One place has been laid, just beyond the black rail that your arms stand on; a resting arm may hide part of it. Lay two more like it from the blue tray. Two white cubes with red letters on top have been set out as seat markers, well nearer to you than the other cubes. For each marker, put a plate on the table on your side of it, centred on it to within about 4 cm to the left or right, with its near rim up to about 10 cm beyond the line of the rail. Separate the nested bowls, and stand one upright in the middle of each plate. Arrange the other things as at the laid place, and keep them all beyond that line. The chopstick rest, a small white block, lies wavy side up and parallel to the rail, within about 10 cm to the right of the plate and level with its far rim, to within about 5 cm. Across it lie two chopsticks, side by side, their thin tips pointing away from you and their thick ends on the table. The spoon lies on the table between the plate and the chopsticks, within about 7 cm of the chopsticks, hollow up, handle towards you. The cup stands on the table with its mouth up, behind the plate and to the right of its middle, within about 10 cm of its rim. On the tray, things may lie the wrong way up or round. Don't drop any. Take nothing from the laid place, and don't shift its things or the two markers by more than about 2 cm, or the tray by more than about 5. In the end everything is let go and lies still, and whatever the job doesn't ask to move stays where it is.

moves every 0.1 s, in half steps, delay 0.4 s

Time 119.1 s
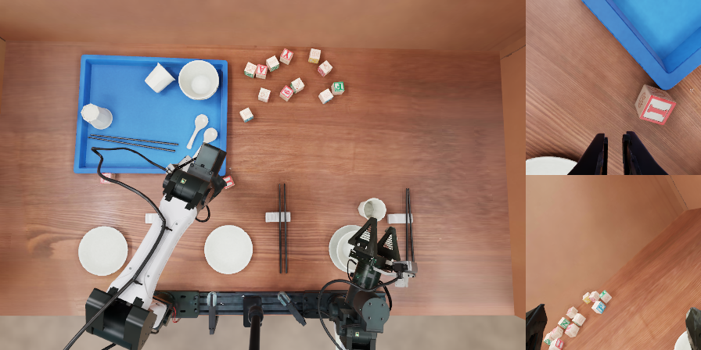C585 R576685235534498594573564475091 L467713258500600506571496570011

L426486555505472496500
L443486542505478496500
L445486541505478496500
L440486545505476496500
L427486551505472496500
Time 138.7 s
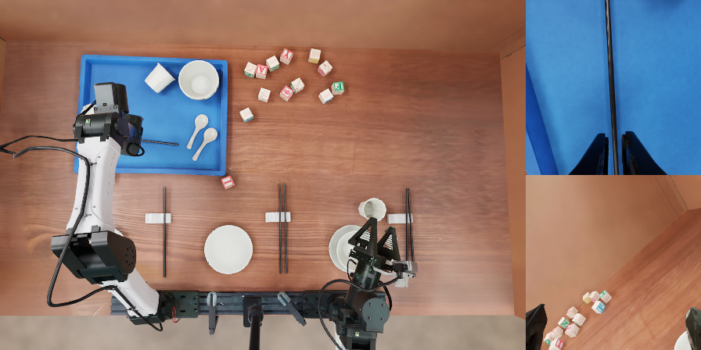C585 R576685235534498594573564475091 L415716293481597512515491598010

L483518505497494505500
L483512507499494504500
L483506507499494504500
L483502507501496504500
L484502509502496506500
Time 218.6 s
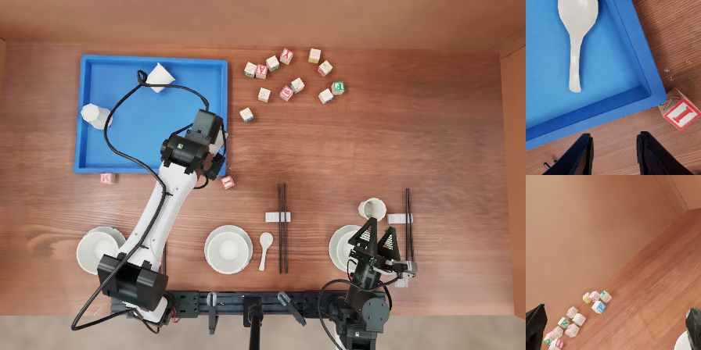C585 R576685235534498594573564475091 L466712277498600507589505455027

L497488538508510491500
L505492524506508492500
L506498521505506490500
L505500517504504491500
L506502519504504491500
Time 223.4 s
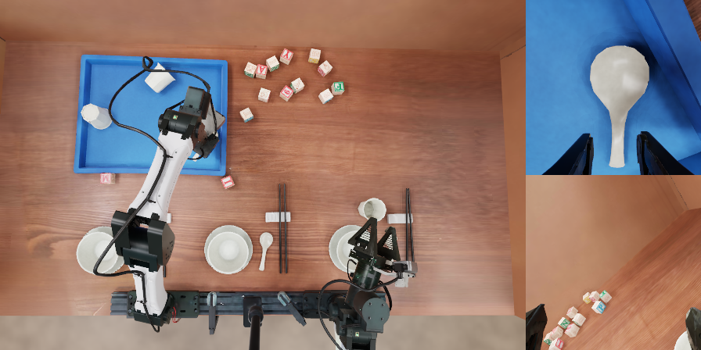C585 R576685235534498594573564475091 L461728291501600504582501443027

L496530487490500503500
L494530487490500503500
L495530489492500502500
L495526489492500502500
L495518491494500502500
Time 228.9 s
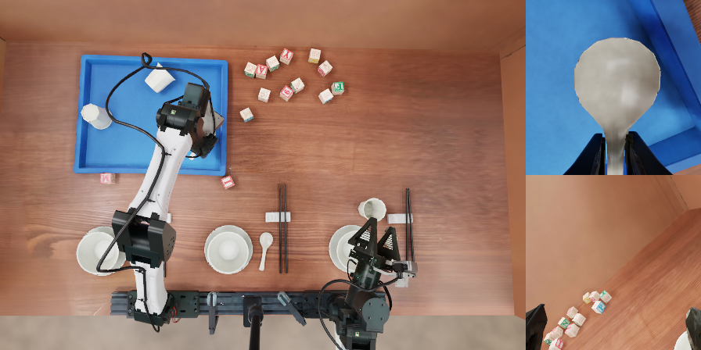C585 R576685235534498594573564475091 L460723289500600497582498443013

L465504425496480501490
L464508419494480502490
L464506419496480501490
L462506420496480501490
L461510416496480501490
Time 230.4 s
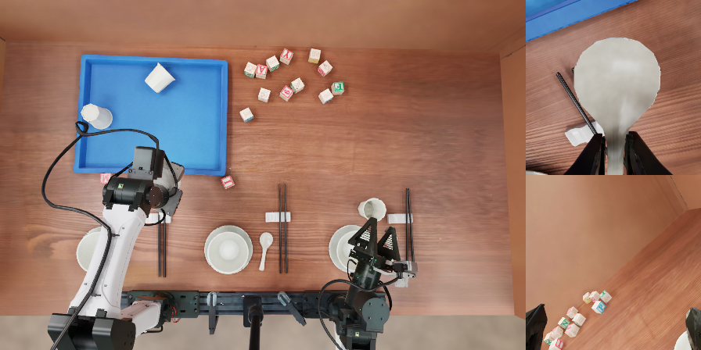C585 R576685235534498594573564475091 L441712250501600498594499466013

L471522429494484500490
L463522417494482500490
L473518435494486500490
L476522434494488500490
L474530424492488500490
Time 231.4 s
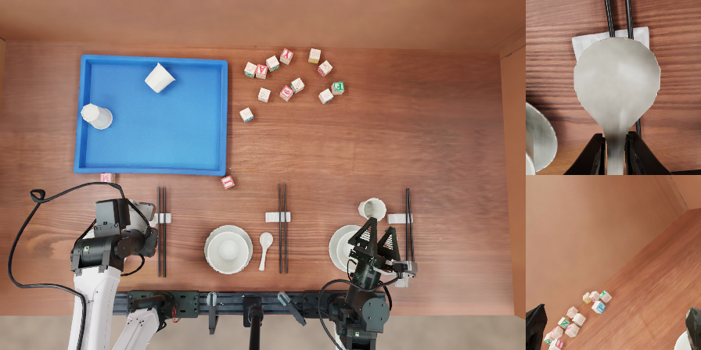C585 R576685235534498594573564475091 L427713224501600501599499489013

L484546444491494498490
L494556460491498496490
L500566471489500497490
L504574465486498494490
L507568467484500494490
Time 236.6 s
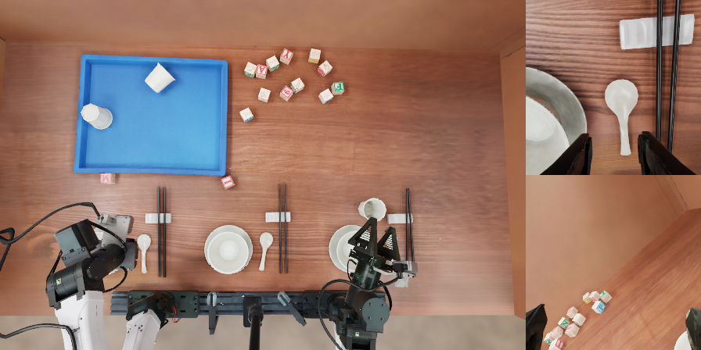C585 R576685235534498594573564475091 L417712222502599513600499491029

L511460609530522489500
L513464580524518491500
L515464581524520491500
L514464592526522490500
L513464609531524491500
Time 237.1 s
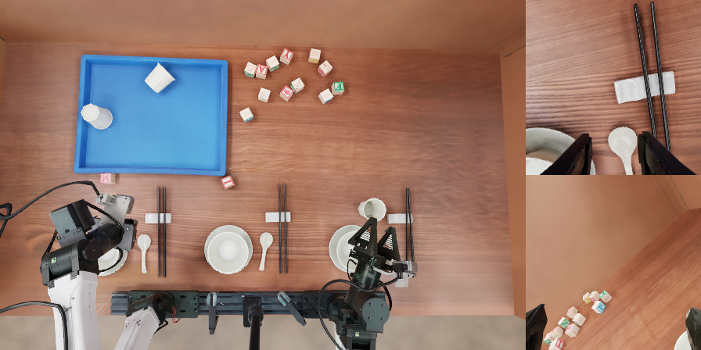C585 R576685235534498594573564475091 L417709237509597523598496481029

L515466579524518491500
L517464578522520491500
L514462592526520490500
L514462611531524491500
L515464581524520491500
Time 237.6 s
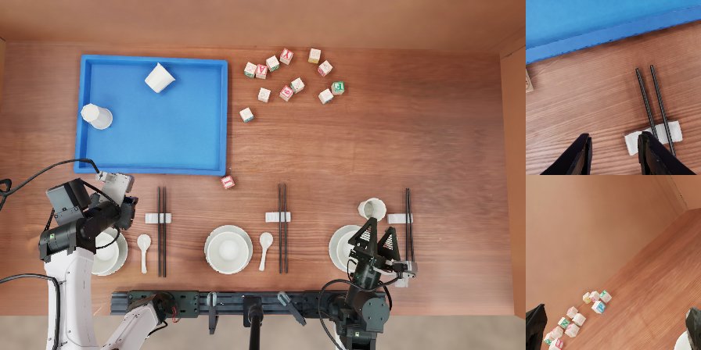C585 R576685235534498594573564475091 L418709252515594532596495472029

L517464580524520491500
L516460591526522490500
L517460608531524491500
L517462580525522493500
L519462580524522491500
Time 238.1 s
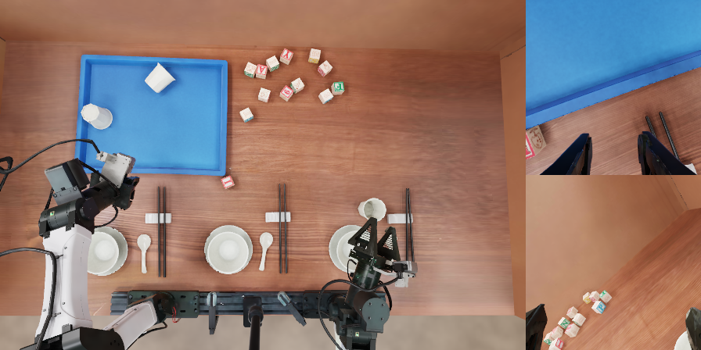C585 R576685235534498594573564475091 L418709265521590539593494464029

L518460591526522490500
L517460608531524491500
L519462578524522491500
L521462577524522491500
L520458590527524492500
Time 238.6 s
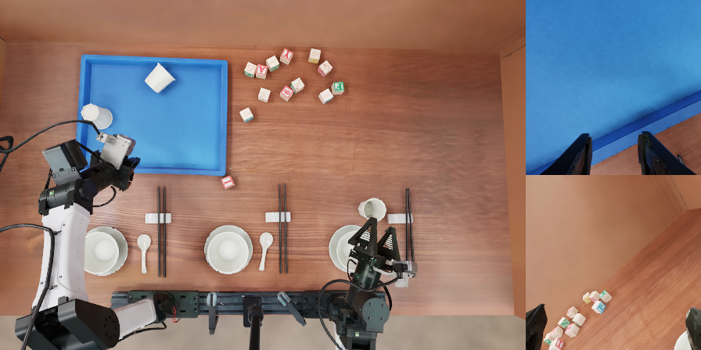C585 R576685235534498594573564475091 L418709280527584546590495456029

L518458605531526491500
L521462577525522493500
L518462576524522491500
L517460587528522490500
L515462602531524491500
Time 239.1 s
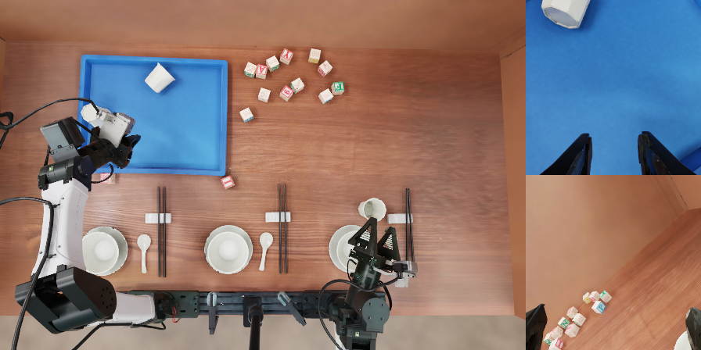C585 R576685235534498594573564475091 L419709295534578552585497448029

L519468572524522491500
L519468573524522491500
L517464585529524492500
L515468594531524491500
L518482582528524490500
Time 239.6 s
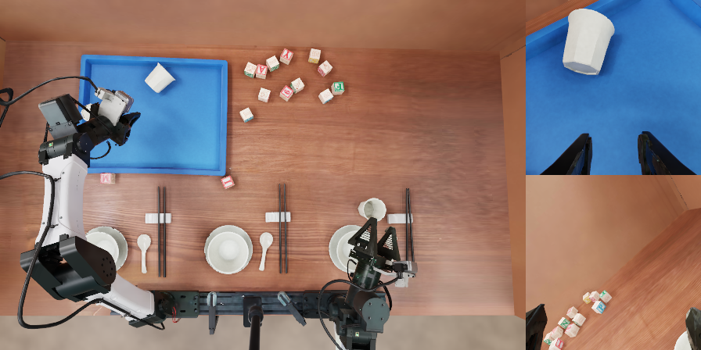C585 R576685235534498594573564475091 L418709310542571557581500441029

L520488569524524491500
L521484556522522491500
L522486539519520492500
L522488525515516494500
L522490519513514494500
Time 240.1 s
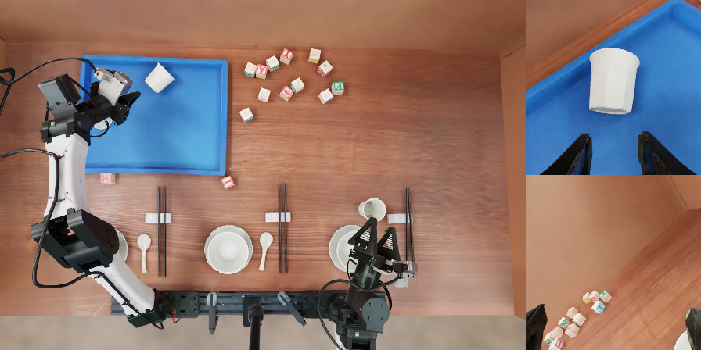C585 R576685235534498594573564475091 L418711326549562561575505435029

L519486515512512497500
L519484513512512497500
L519482513512512497500
L519484513509510495500
L516486512509510495500
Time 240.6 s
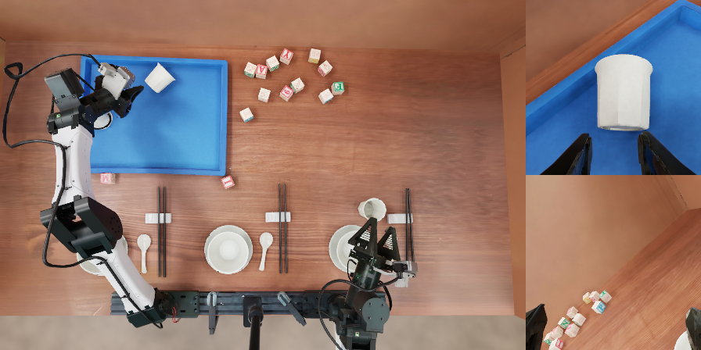C585 R576685235534498594573564475091 L418716331553559561572506431029

L516484512509510495500
L516478512510510497500
L517472514512510497500
L516470512512510497500
L516470512512510497500
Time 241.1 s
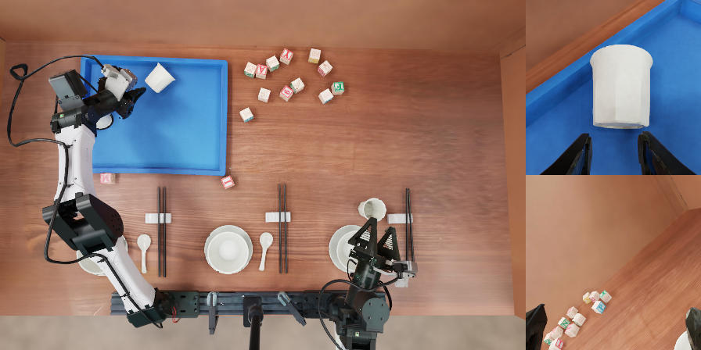C585 R576685235534498594573564475091 L419719331554559560572504430029

L516470512512508497500
L514470513510508497500
L513476509508508498500
L510482505506506498500
L506496500
L501504498
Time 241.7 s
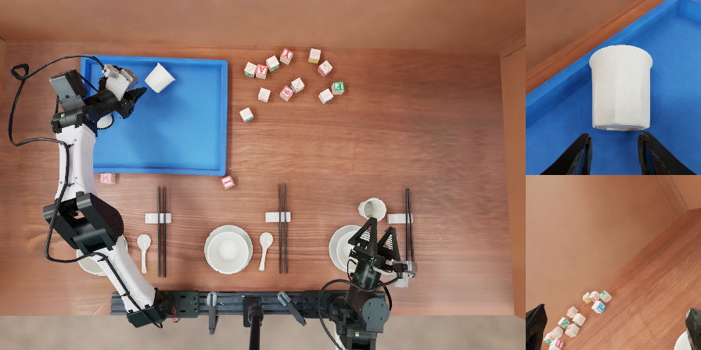C585 R576685235534498594573564475091 L419719332555558560571505430029

L499504498
L499504498
L500504500
hold
hold
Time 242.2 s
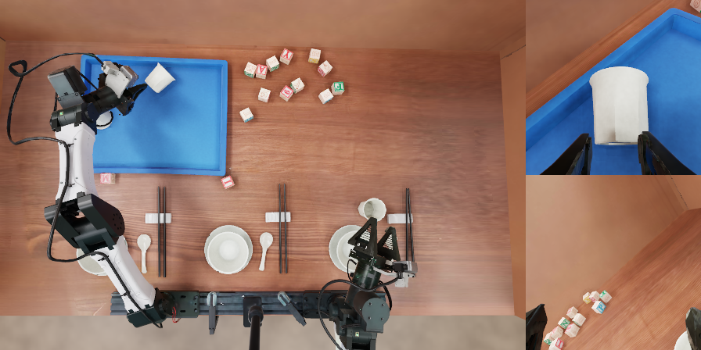C585 R576685235534498594573564475091 L421715333558555560569507428029

hold
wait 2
L503498495498498501540
L508496491498498501540
L510502493498496501533
L511504495498494501516
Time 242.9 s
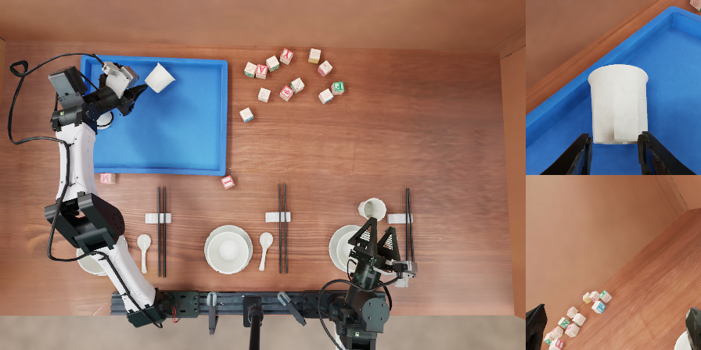C585 R576685235534498594573564475091 L421716333558555560569507428029

L508500498498492501507
L504496499498492501500
L499494498498492501500
L498498499498494501500
L499502498498494501500
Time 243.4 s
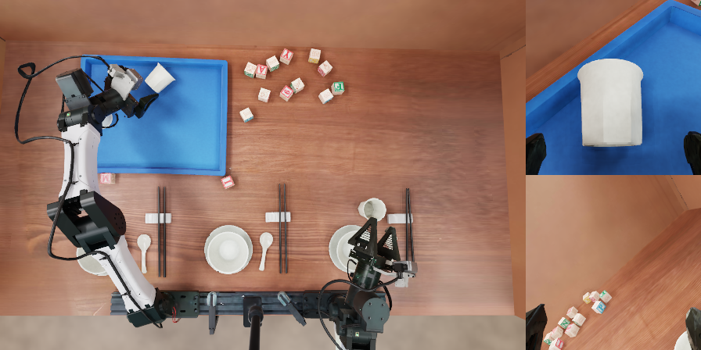C585 R576685235534498594573564475091 L423720332558556559568505427084

L499508498496494501500
L500510500496494501500
L501508504499494502500
L504512513
L506516519501496502500
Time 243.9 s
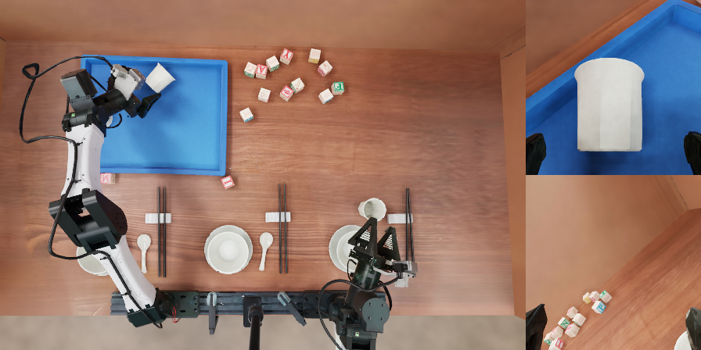C585 R576685235534498594573564475091 L424721333558555560570505428084

L509528522
L507528523
L504524522
L502516520501494502500
L501510518501494502500
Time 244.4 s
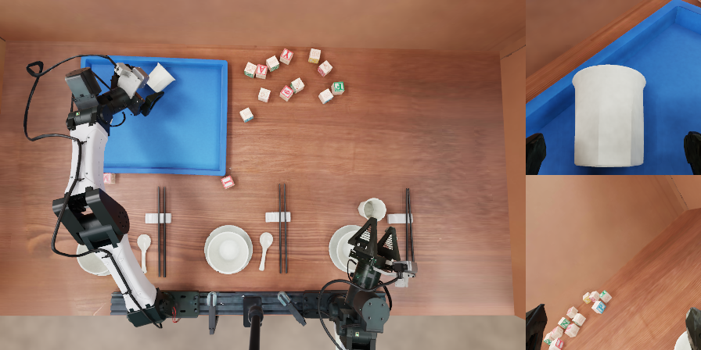C585 R576685235534498594573564475091 L426722335557555560570506428084

L499508517501494502500
L499508517502494501500
L498510515502494501500
L500512515
L497510511
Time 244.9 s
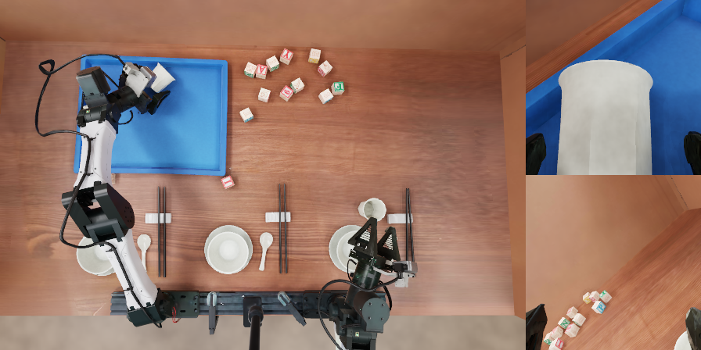C585 R576685235534498594573564475091 L428728337558556560570505428084

L495504510
L492498509
L492494509
L492494509
L492496509
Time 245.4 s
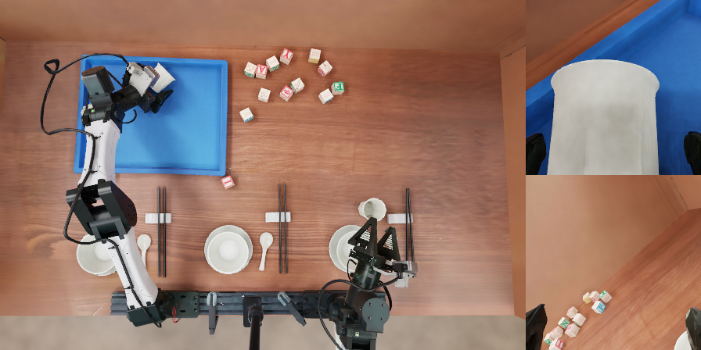C585 R576685235534498594573564475091 L430730339558555560570505429084

L493496506
L495496504
L497498503
hold
hold
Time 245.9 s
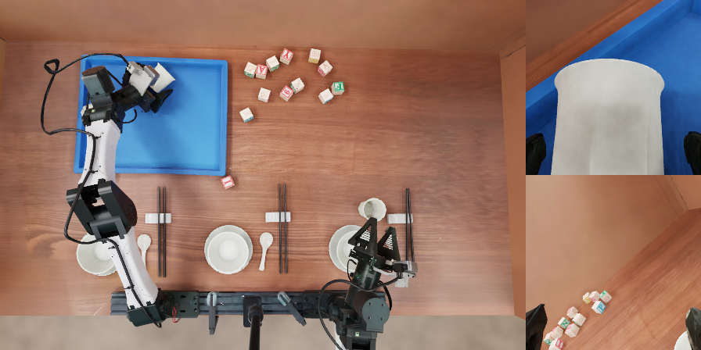C585 R576685235534498594573564475091 L429730339556555561571506429084

hold
hold
L500500500500500500460
L500500500500500500460
L500500500500500500460
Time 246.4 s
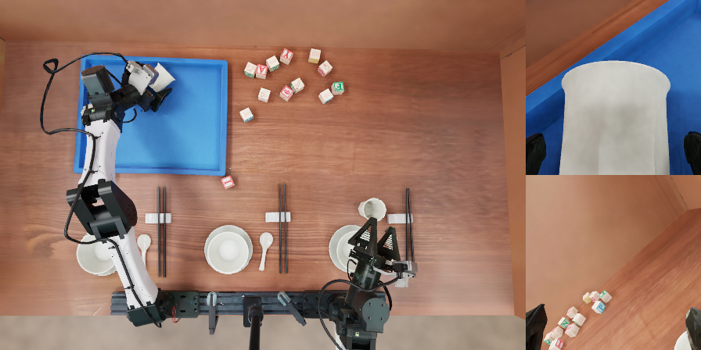C585 R576685235534498594573564475091 L429730340556555562571506430084

L499500498500502500460
L499500498500502500460
L502498499500502500460
L500478500502502499490
L499458502504502501490
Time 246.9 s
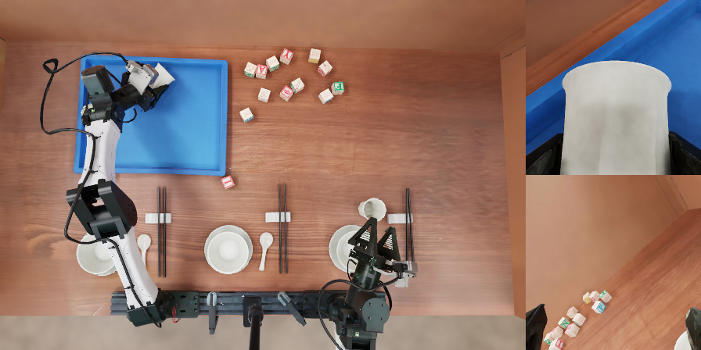C585 R576685235534498594573564475091 L429730340555556562572507430057

L501440502502500501490
L501422502502502501490
L499426504
L498432509511502503490
L499448504509500502490
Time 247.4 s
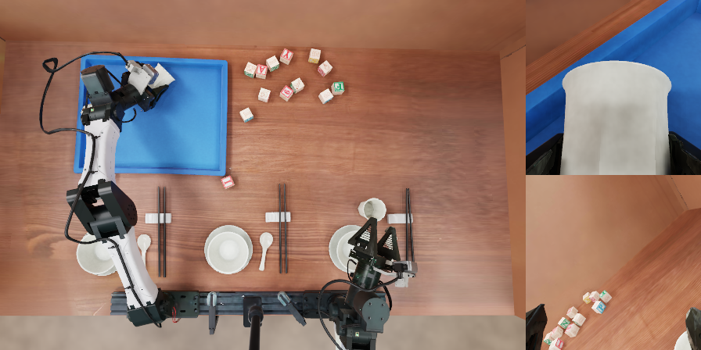C585 R576685235534498594573564475091 L429729340555557561572505430057

L501454504509500502490
L501454502509502502490
L501454502509502502490
L501456502507502502490
L501458502507502502490
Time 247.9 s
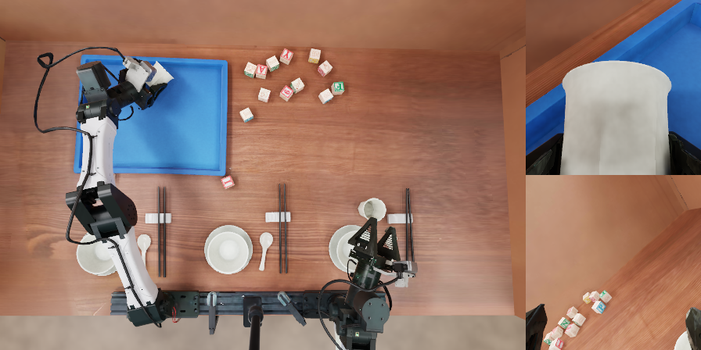C585 R576685235534498594573564475091 L429726340556557560572503430057

L501466502506500500490
L500480500
hold
L503514495
L503520495
L503518497
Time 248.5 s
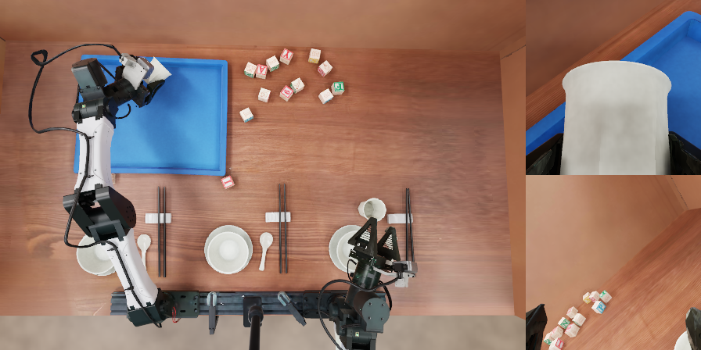C585 R576685235534498594573564475091 L428720340555556562572507430057

L501514498
L502510499
L502508499
L502508499
L502510499
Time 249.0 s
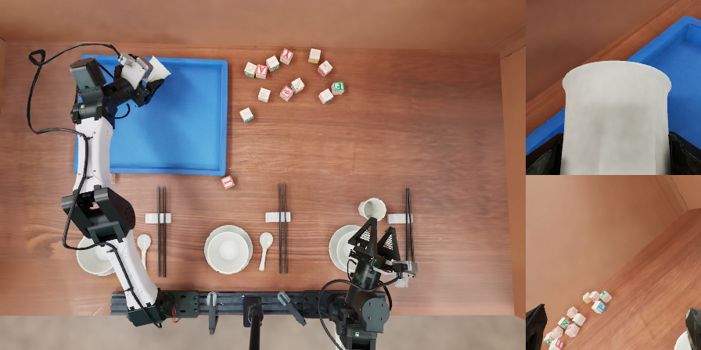C585 R576685235534498594573564475091 L428719340555555562572507430057

L502508499
L502482499
L502458499
L522446483498504499490
L543432477502506501490
L546436472
L557436467504506501490
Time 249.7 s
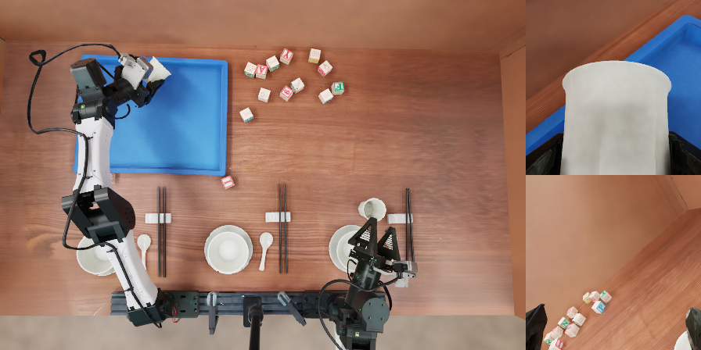C585 R576685235534498594573564475091 L429720339556557561572505430057

L558446464504504501490
L562458455502504499490
L543466469
L543470469
L546472464503500503490
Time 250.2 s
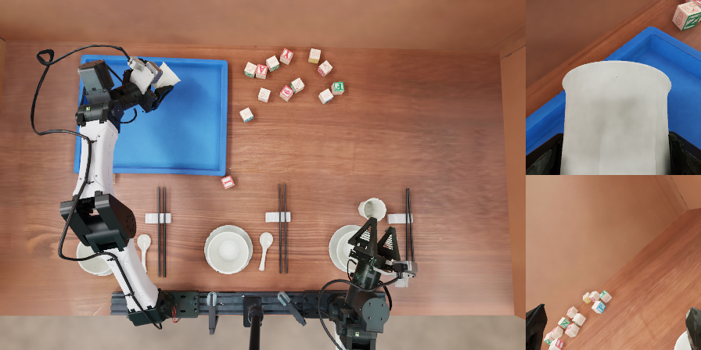C585 R576685235534498594573564475091 L438715333559558557569502427057

L557474454501500502490
L545470470
L545472470503500503490
L546478466501500504490
L554480457
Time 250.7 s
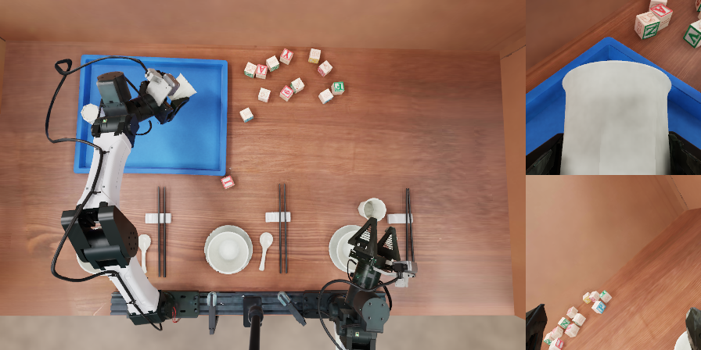C585 R576685235534498594573564475091 L450713324562557554566500425057

L543478469
L543478469503498503490
L543480469503498503490
L553484460501500504490
L543482471
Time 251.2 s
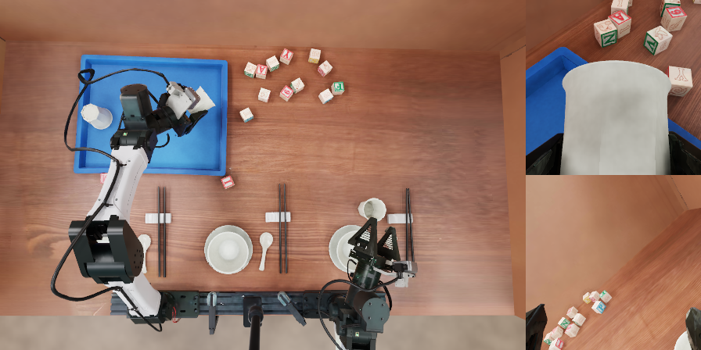C585 R576685235534498594573564475091 L463712315565557550562499422057

L543482471
L545482468503496503490
L555484459501498504490
L542484471
L540486474503498503490
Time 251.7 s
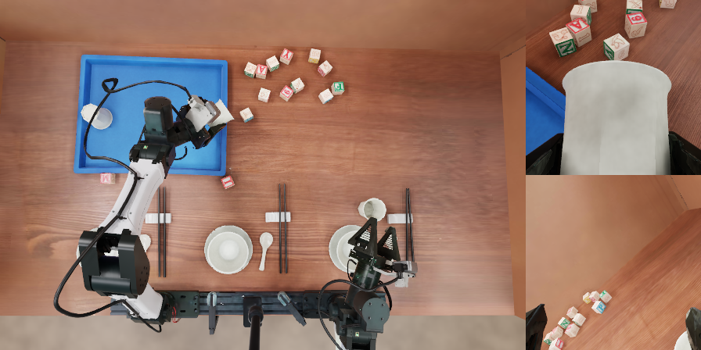C585 R576685235534498594573564475091 L475711307567557547559498419057

L542488471503496503490
L553492461501498504490
L542488473
L541494476502496501490
L540502474503494503490
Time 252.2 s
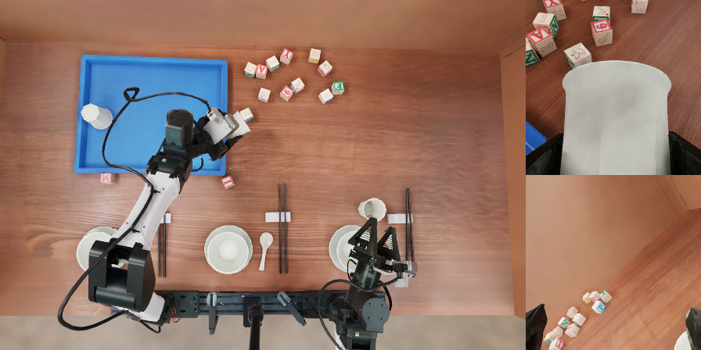C585 R576685235534498594573564475091 L487711298569557545556498417057

L550512464501496504490
L538508472
L527520479499494504490
L523534485499494504490
L531550478499496504490
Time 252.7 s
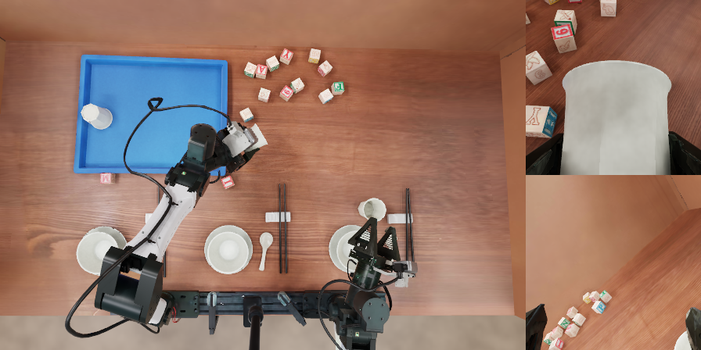C585 R576685235534498594573564475091 L499713289571557542553497415057

L522548483497496505490
L511574486492496507490
L500586494492494509490
L498590494492496509490
L496584493492496509490
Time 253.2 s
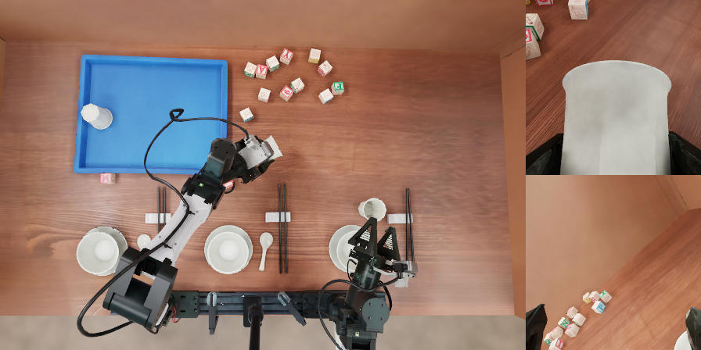C585 R576685235534498594573564475091 L509716283573555540550497413057

L493572498494496508490
L490562501496494507490
L492552500496494507490
L495532510499494504490
L500514521505494503490
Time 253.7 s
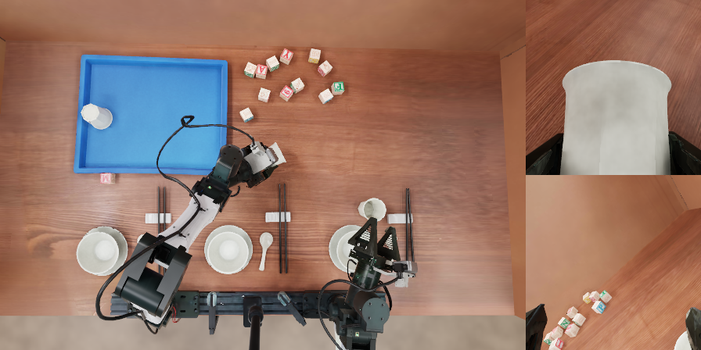C585 R576685235534498594573564475091 L512726280573556538549496413057

L499512519505494503490
L498516515503496503490
L496520514500496506490
L495522512500494506490
L495522512500494506490
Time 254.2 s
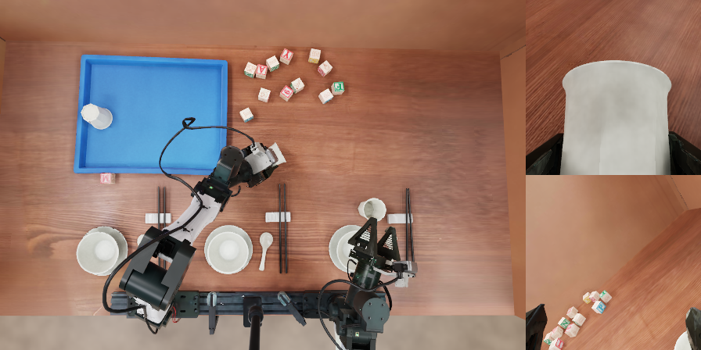C585 R576685235534498594573564475091 L512728281574555539549497413057

L495522512500494506490
L497516511499496504490
L500504513
L501502510
L500502506
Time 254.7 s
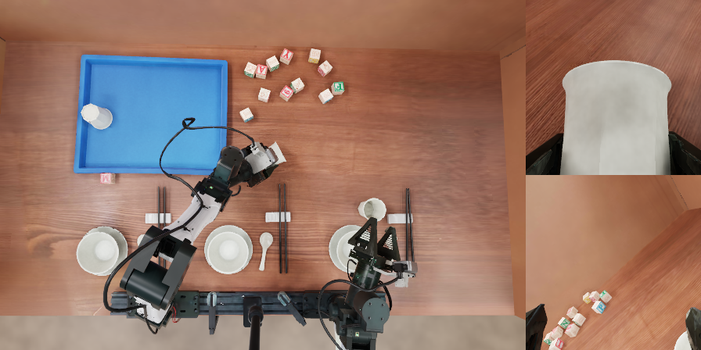C585 R576685235534498594573564475091 L512729281573555540549497413057

hold
hold
hold
hold
hold
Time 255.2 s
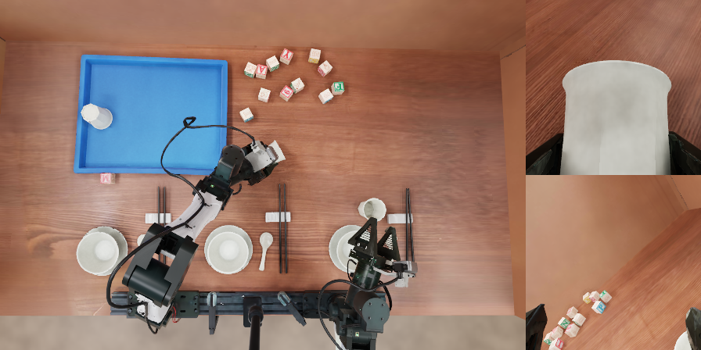C585 R576685235534498594573564475091 L512730283572556541551498414057

R485500513489496505500 L499502498500500500527
R469500528479494513500 L499502498500500500527
R457498540470492519500 L495484504504498499522
R459492539471498523500 L492464507506498498500
R464494540470500525500 L474444497505498496500
R462498540470502525500 L457420490507498496500
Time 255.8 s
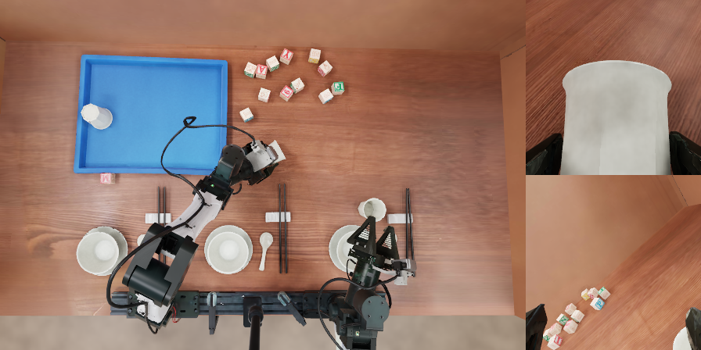C585 R575687237532504595573563473091 L512730283572556541551498414072

R464494540474502524500 L453390489511492495500
R465492537478502523500 L451384489511486495500
R470490532483502522500 L459398487509482495500
R467488530485500521500 L440422493505474496500
R463492532483496522500 L419442501503466497500
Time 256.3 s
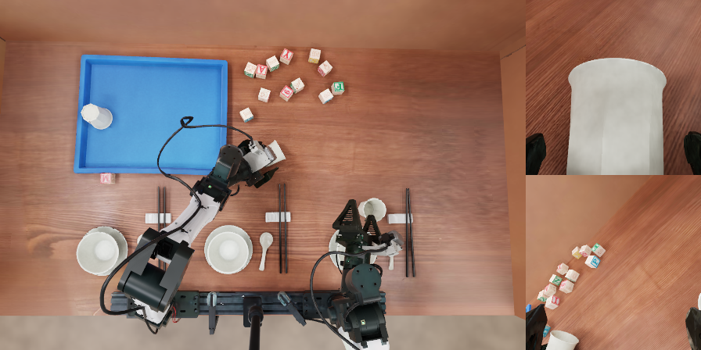C585 R564690245523535591568562460091 L509726282571557542552498415084

R460490535481496522500 L404450507501462498500
R468490526489496518500 L424464505502470499500
R466490525489496518500 L424470504504472499500
R464492525486496517500 L415478502503470497500
R460494533483494520500 L397478505503464497500
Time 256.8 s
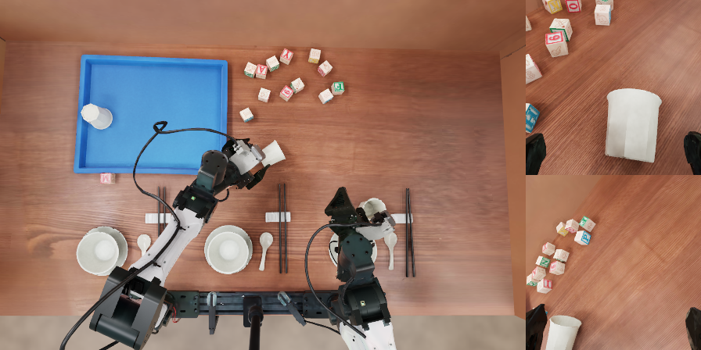C585 R559693251518554582561559447091 L501710282566553553562501422084

R468492526488496516500 L420476505505472496500
R468494526486496517500 L422476504505472496500
R471494527484498517500 L416482504505470496500
R466496535480498518500 L399484505506464498500
R475494528488498516500 L421484502506472498500
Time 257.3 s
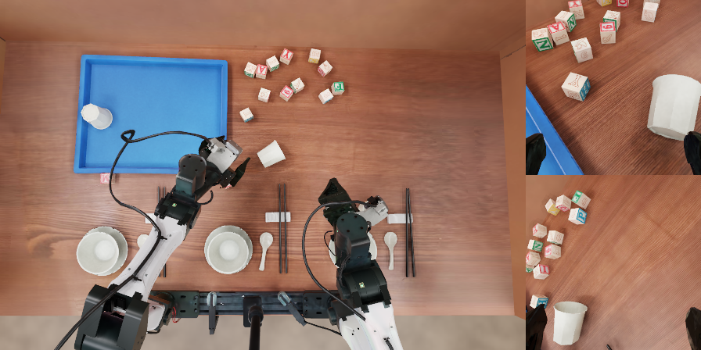C585 R554695255511566574557557441091 L486706285555553565576502435084

R473494529488498516500 L423486500506472498500
R471498527484496517500 L416488500505470496500
R466500533480496518500 L400488500505464496500
R474498526486498515500 L422486498506472498500
R474496526486500515500 L422488498506472498500
